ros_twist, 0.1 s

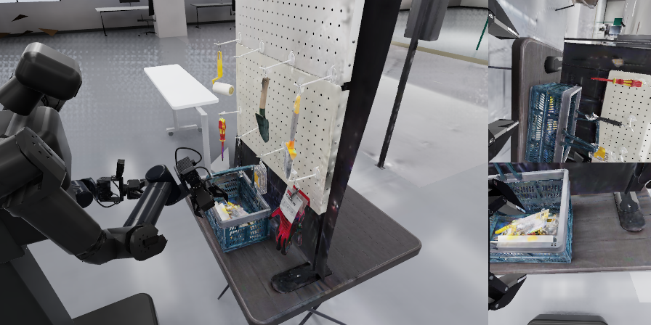R 459 -4 164, 39 -1 -92, -92 3 -39, 89. L 302 287 108, 97 -14 -18, -11 -98 15, 107. Camera 204 -820 889, 35 77 -53, 91 -42 0

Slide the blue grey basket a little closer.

right_twist: {linear: {x: 0.003, y: 0.001, z: 0.004}, angular: {x: 0.00, y: 0.00, z: 0.00}}
right_gripper: {position: 0.084}
left_twist: {linear: {x: 0.000, y: 0.000, z: 0.000}, angular: {x: 0.00, y: 0.00, z: 0.00}}
left_gripper: {position: 0.107}
